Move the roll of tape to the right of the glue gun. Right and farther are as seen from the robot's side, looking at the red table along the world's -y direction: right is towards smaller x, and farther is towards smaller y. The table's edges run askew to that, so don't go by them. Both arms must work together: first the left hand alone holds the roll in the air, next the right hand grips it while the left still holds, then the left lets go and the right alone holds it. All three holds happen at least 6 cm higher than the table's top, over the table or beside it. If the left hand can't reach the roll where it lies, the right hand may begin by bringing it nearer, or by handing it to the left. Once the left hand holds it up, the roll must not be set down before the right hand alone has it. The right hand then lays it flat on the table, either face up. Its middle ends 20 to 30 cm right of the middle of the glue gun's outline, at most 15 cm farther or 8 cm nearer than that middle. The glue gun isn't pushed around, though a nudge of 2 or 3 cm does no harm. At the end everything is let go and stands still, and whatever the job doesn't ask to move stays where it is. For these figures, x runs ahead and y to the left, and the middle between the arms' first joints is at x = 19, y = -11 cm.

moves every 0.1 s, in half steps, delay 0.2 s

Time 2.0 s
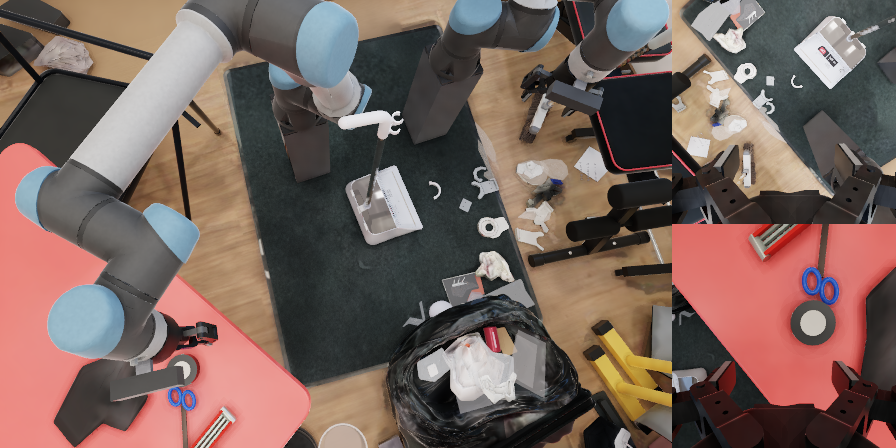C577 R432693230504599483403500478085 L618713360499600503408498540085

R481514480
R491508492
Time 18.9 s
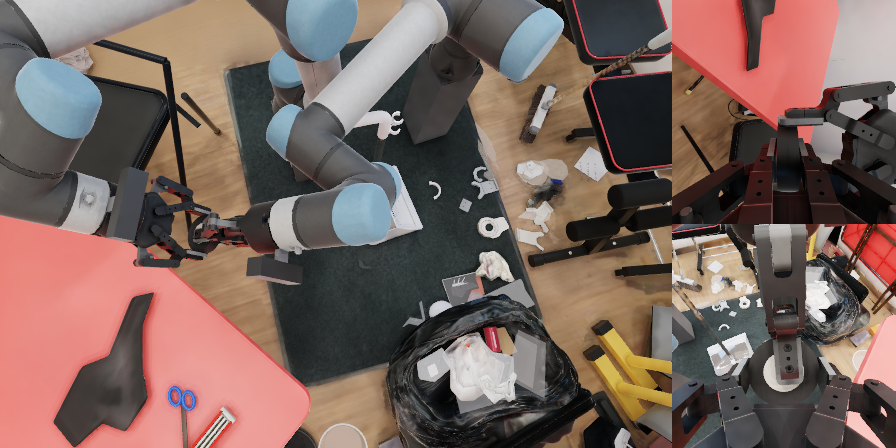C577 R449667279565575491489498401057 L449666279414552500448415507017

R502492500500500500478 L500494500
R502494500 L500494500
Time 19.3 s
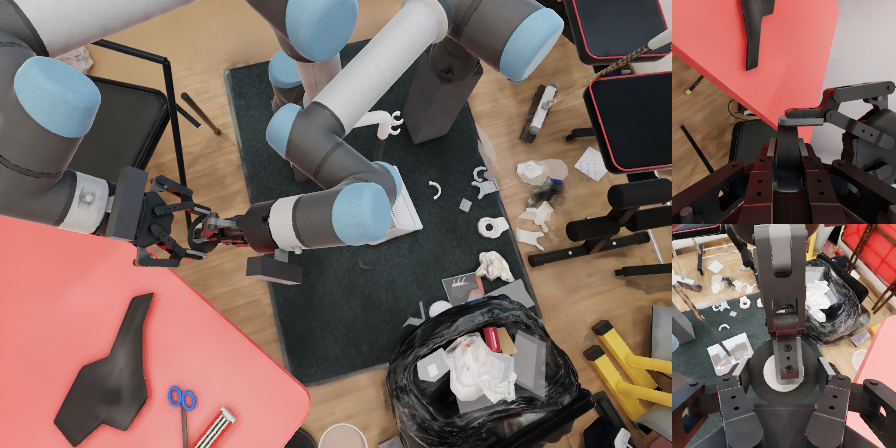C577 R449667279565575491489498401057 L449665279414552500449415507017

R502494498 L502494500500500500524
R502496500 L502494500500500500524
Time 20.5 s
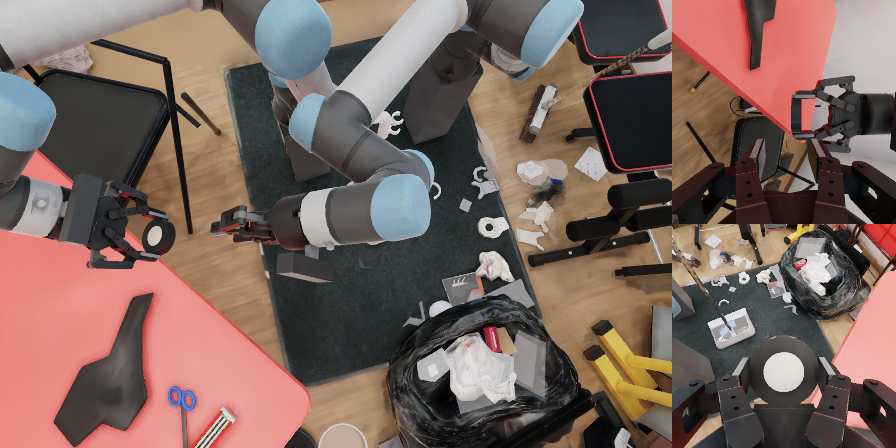C577 R421675279554584493490498401057 L461657279415552500448415507040

R356552499505502540490 L506494501
R358556499507502538490 L504494499
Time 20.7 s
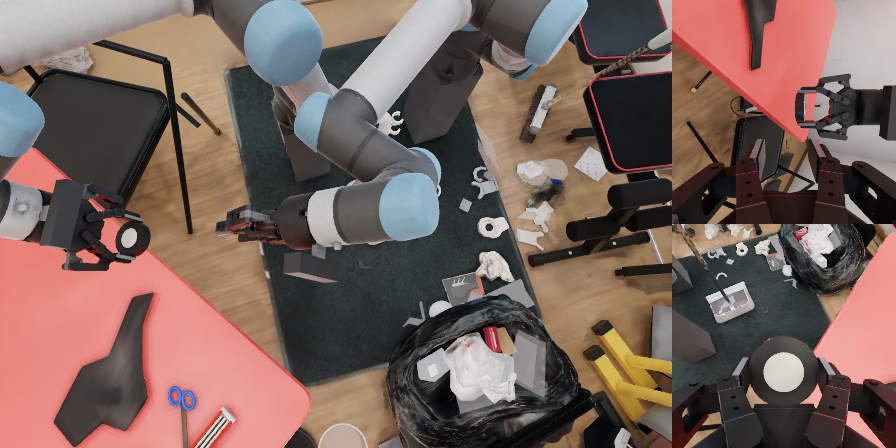C577 R409679279543590494490498400057 L462657279415552500448415507040

R364568498506500534490 L504494499
R368576499506500532490 L504494499
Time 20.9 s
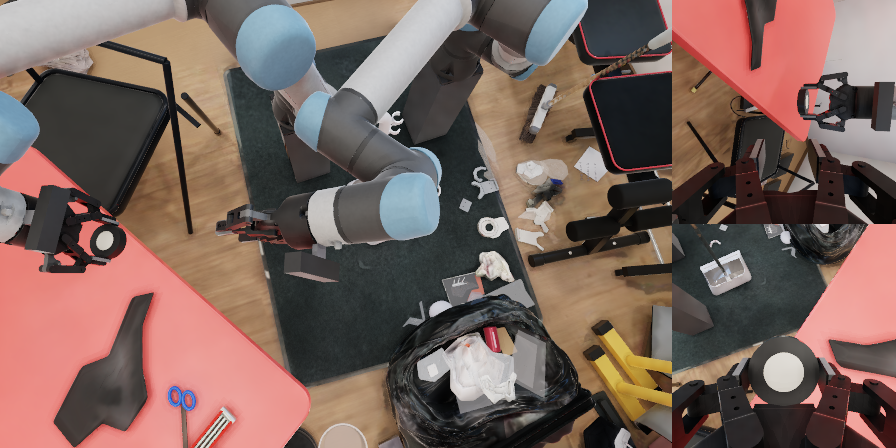C577 R396684279531595495490498401057 L462656279415552500448415507040

R388584501502500519490 L504496501
R404586500502502509490
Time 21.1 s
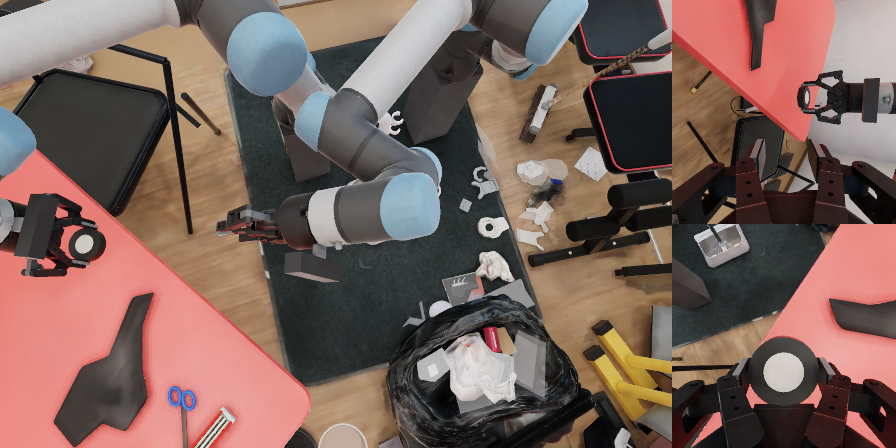C577 R384690278521598497490499400057 L462656279414552500448415507040

R433584501
R449578500
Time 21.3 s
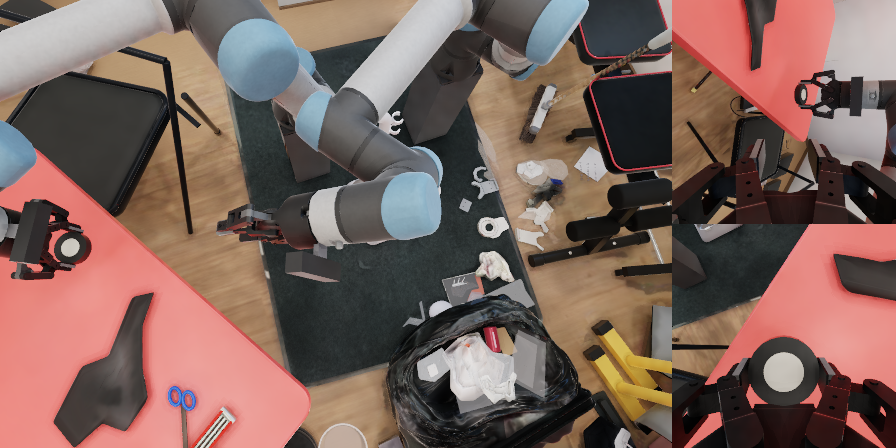C577 R375698278518598497490499400057 L463656279414552500448415507040

R471564503
R481552502
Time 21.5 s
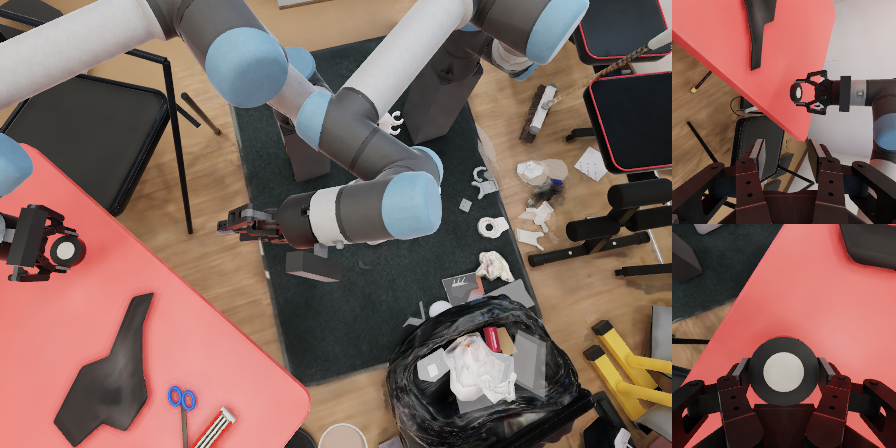C577 R371705278517598497490499401057 L463656279414552500448415507040

R491536504
R493526505
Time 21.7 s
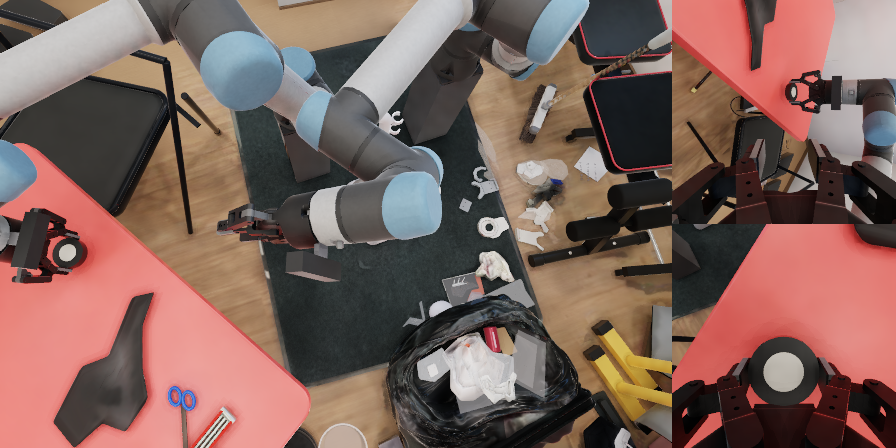C577 R369709278518598497490499401057 L463656279414552500448415507040

R495518503
R497514504
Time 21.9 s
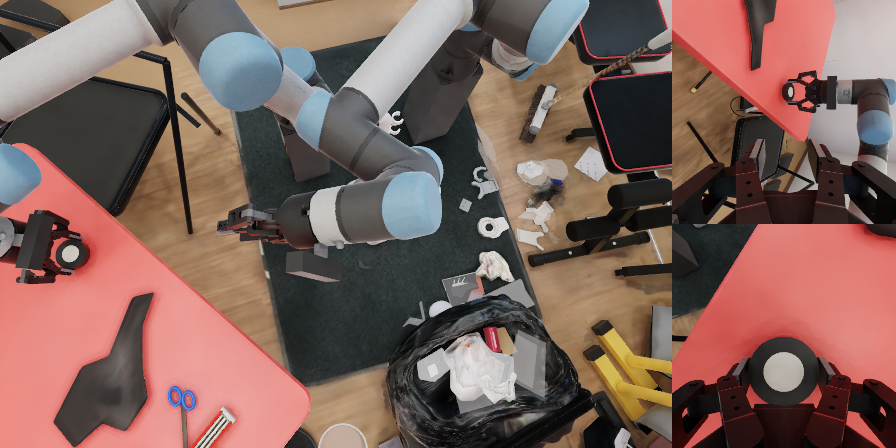C577 R369711278518598497490499401057 L463656279414552500448415507040

R497510504
R497508504
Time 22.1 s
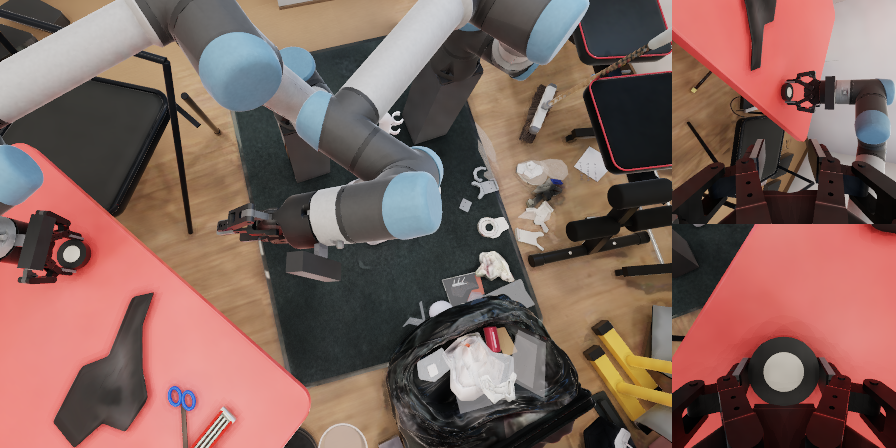C577 R368712278518598497490499401057 L463656279414552500448415507040

R497504504
R497504504
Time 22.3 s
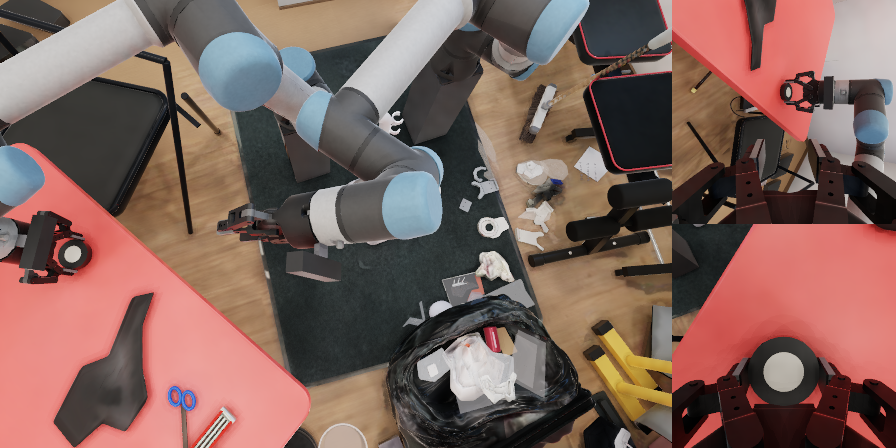C577 R369713278518598497490499401057 L463656279414552500448415507040

R497504504
R497502504
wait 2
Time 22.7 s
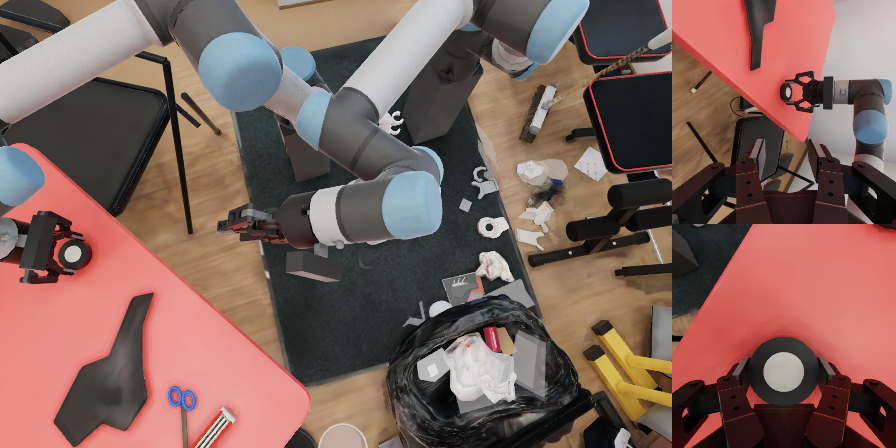C577 R368713278518598498490499401057 L463656279414552500448415507040

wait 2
R500502500
R500504500
R500504500
R500504500
R500502500500500500523
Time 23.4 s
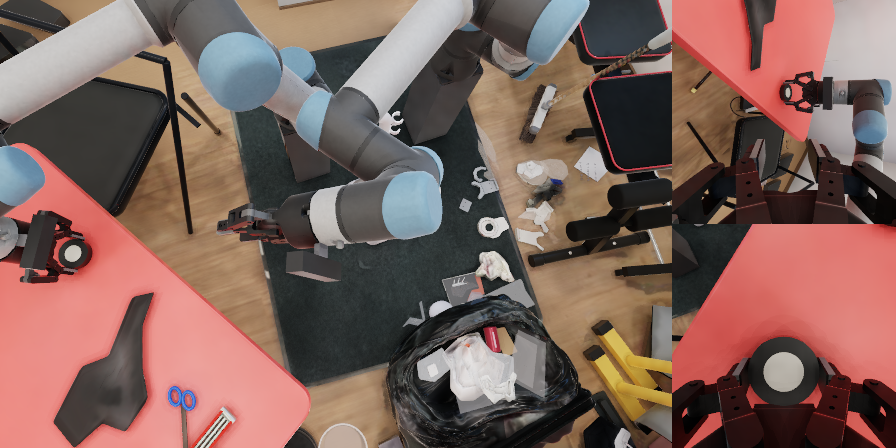C577 R368714278518598498489500401057 L463656279414552500448415507040

R500500500500500500523
R498496500500500500523
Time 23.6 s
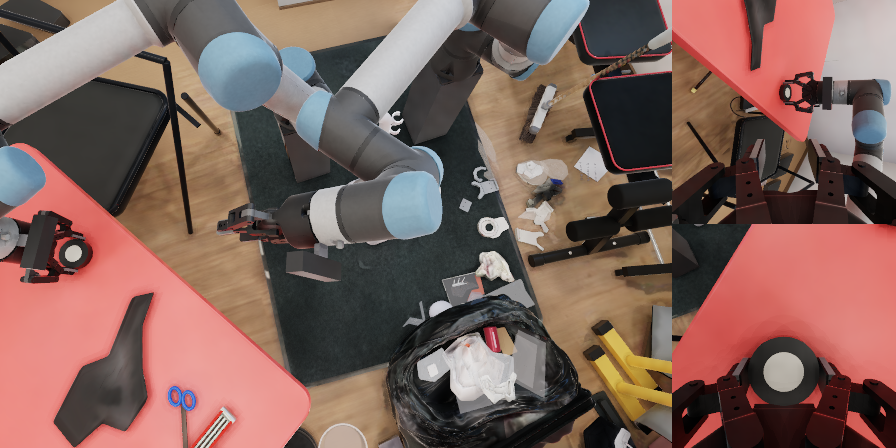C577 R368714278518598498489500401057 L463656279414552500448415507040

R498494500500500500515
R496480499
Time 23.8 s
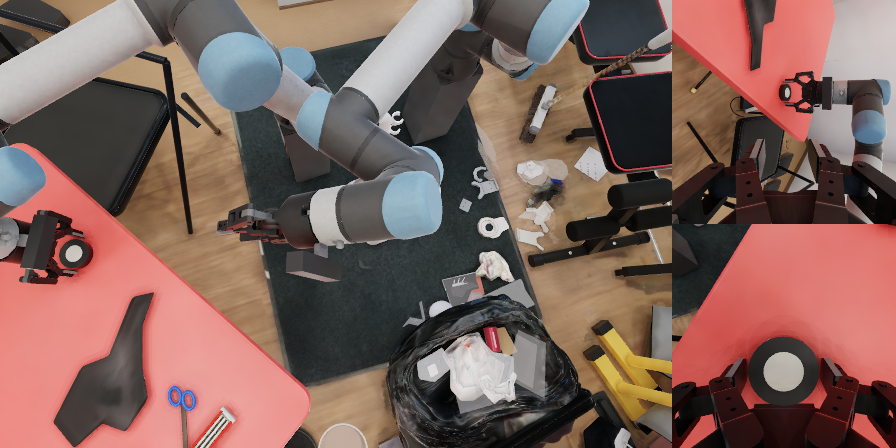C577 R368714278518598498489500401077 L463656279414552500448415507040

R496470501
R490448500
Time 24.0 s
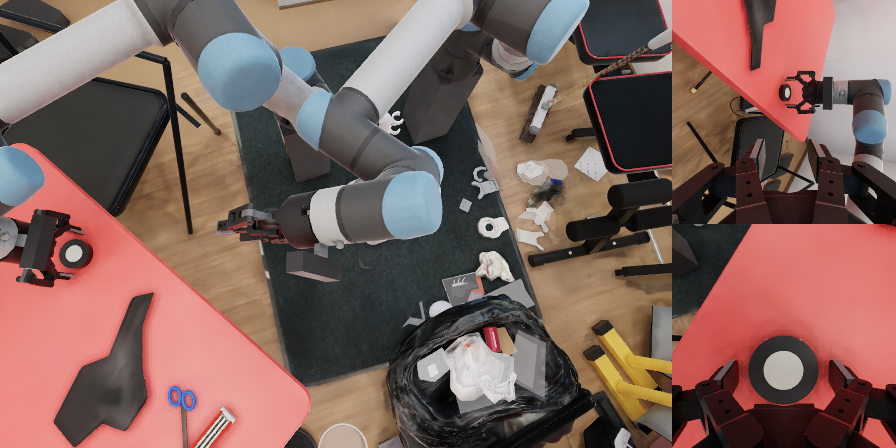C577 R368713278518598498489500401080 L463656279414552500448415507040

R487436502
R485422501
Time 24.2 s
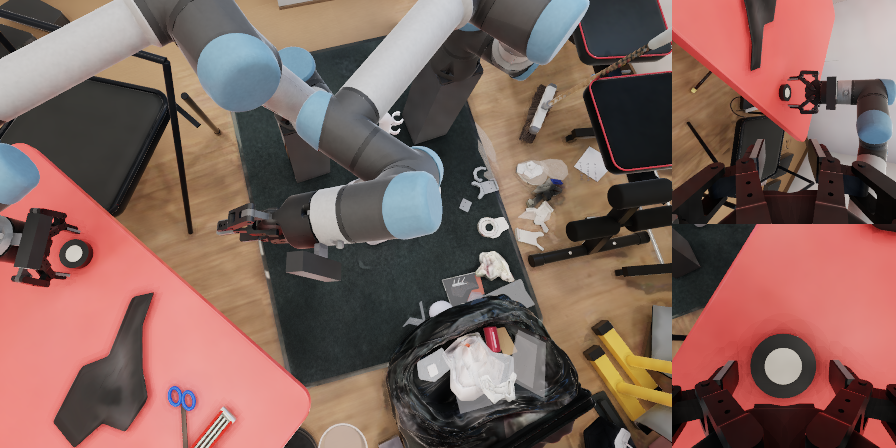C577 R368709278518598498489500401080 L463656279414552500448415507040

R485418503
R487430502
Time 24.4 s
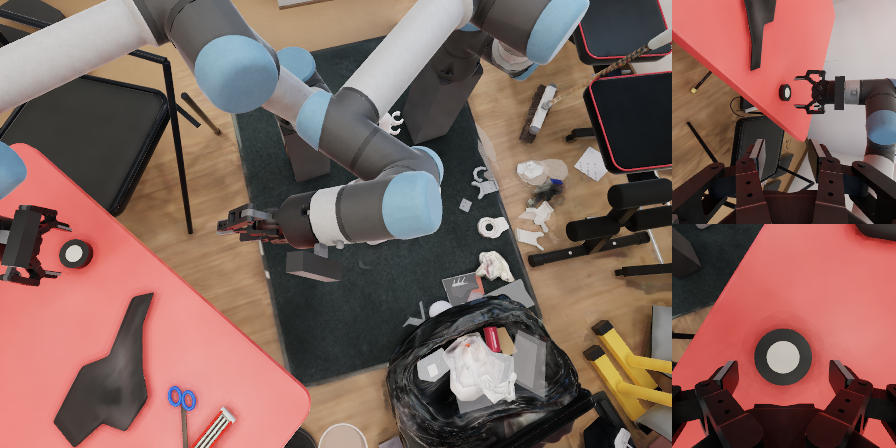C577 R366702278518598498489500401080 L463656279414552500448415507040

R490446500
R496474499
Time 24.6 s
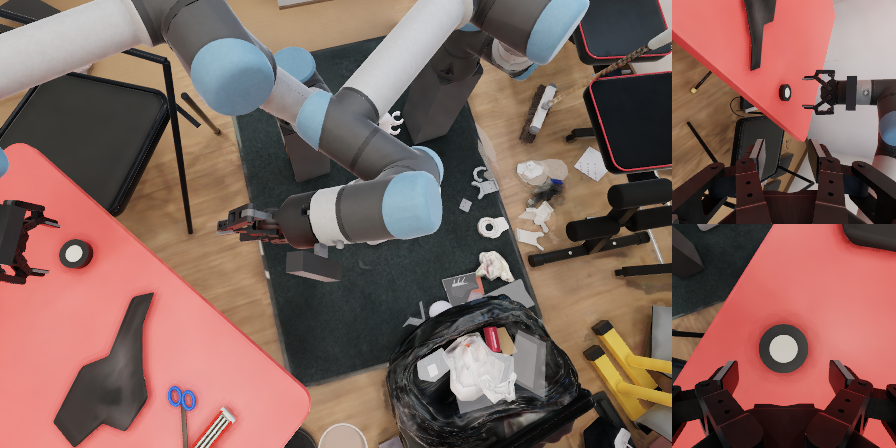C577 R365695279518598498489500401080 L463656279414552500448415507040

R498488500
hold
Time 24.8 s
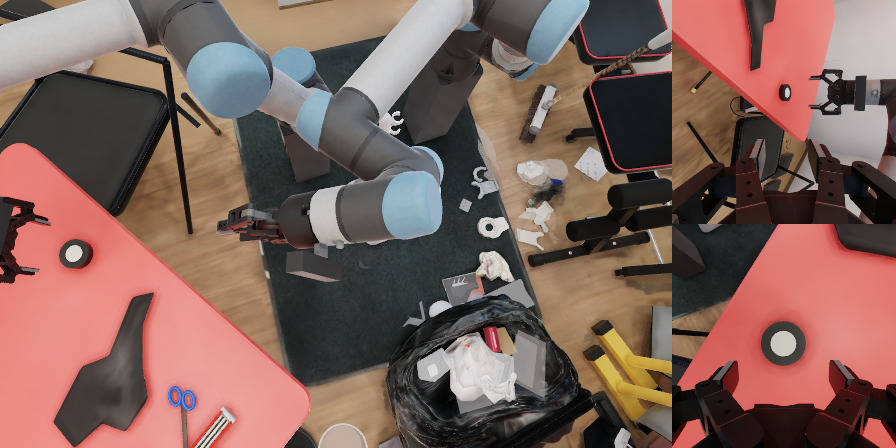C577 R364692279518598498489500401080 L463656279414552500448415507040

hold
hold
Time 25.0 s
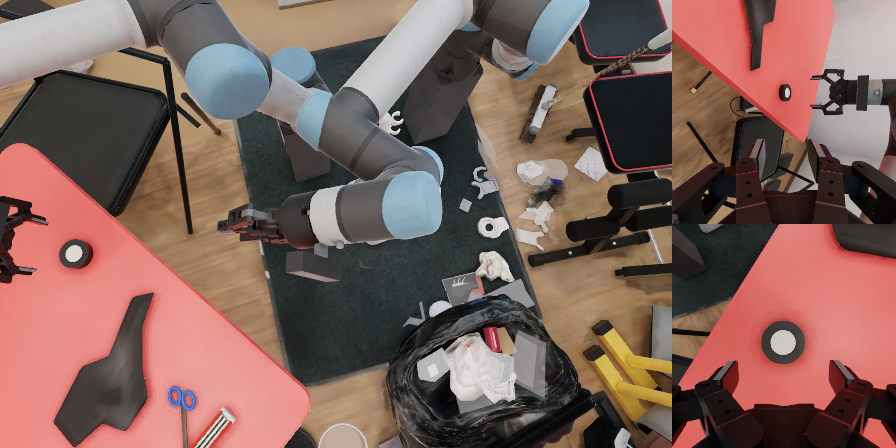C577 R364692279518598498489500401080 L463656279414552500448415507040

hold
hold
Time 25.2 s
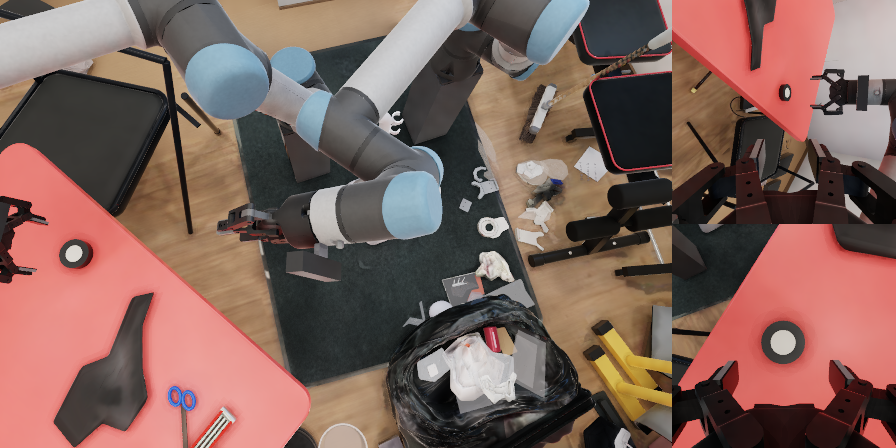C577 R364692279518598498489500401080 L463656279414552500448415507040

hold
hold
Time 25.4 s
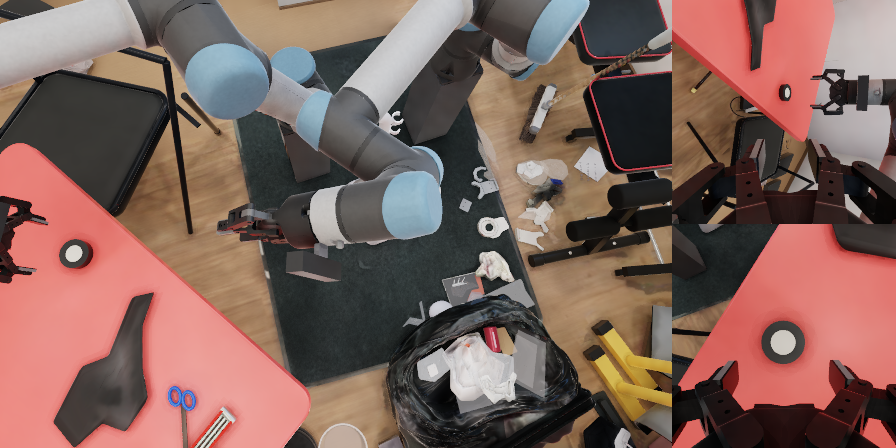C577 R364692279518598498489500401080 L463656279414552500448415507040

hold
hold
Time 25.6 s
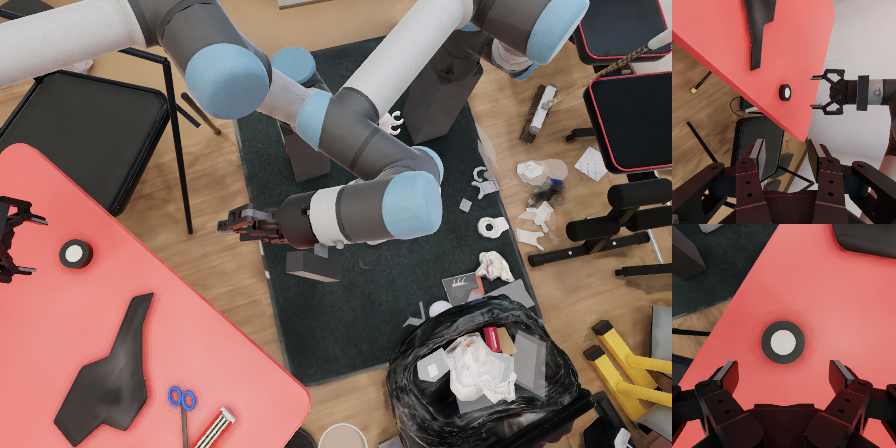C577 R364692279518598498489500401080 L463656279414552500448415507040

hold
hold
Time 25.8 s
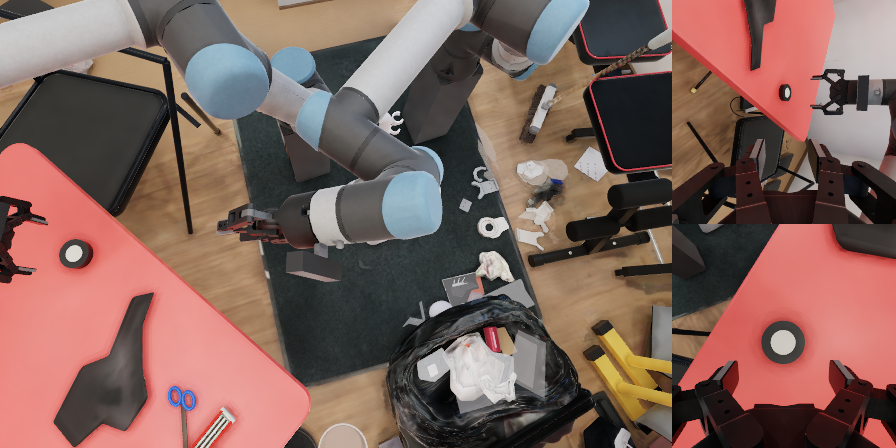C577 R364692279518598498489500401080 L463656279414552500448415507040

hold
hold
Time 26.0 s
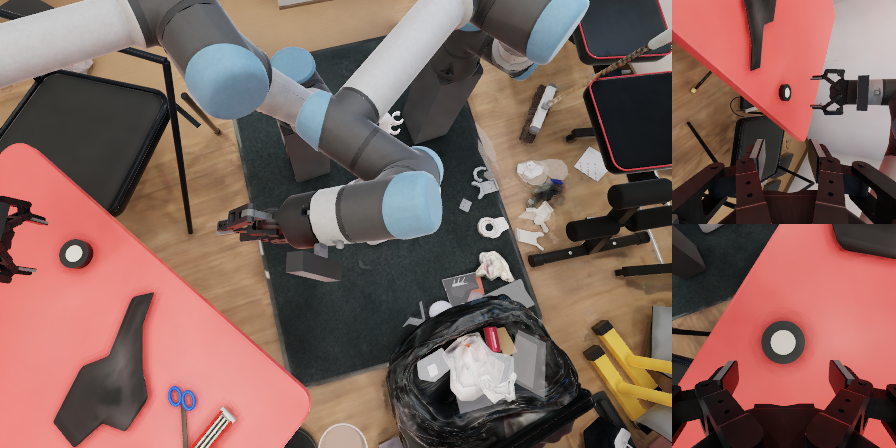C577 R364692279518598498489500401080 L463656279414552500448415507040

done
